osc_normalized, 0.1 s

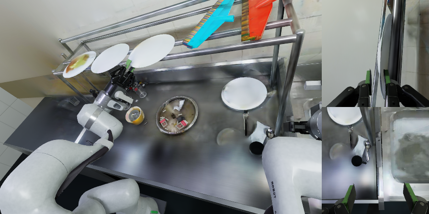R 346 -356 402, 48 1 -88, 2 -100 0, 88. L 501 272 616, 78 -54 32, 29 -14 -95, 26. Camera 0 -205 959, 53 49 -69, 30 -87 -39

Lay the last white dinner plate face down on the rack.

[0.000, 0.000, 0.000, 0.000, 0.000, 0.000, -1.00, -0.030, 0.023, -0.012, -0.003, 0.002, 0.001, 0.40]
